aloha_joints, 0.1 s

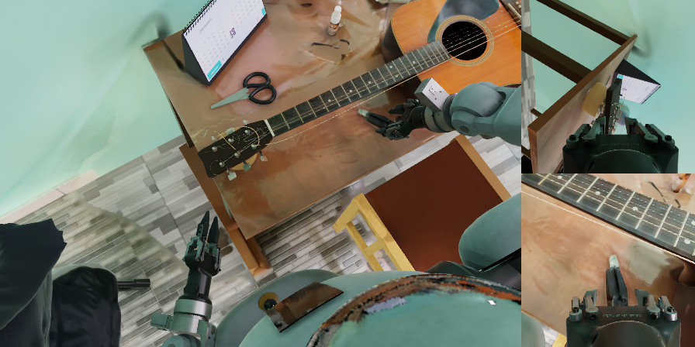R joints -71 9 -16 94 61 -13 -4, 339 -458 27, 44 15 -88, 39 -92 4, 59. L joints 97 -63 -3 -93 -125 15 21, 331 30 94, 77 -61 -17, 43 30 85, 31. Camera 99 43 1111, 25 -15 -96, -51 -86 0
[1.690, -1.096, -0.049, -1.622, -2.174, 0.264, 0.363, 0.30, -1.243, 0.157, -0.287, 1.632, 1.066, -0.222, -0.073, 0.58]

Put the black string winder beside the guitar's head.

[1.690, -1.096, -0.049, -1.622, -2.174, 0.264, 0.363, 0.30, -1.234, 0.179, -0.287, 1.614, 1.053, -0.229, -0.079, 0.57]
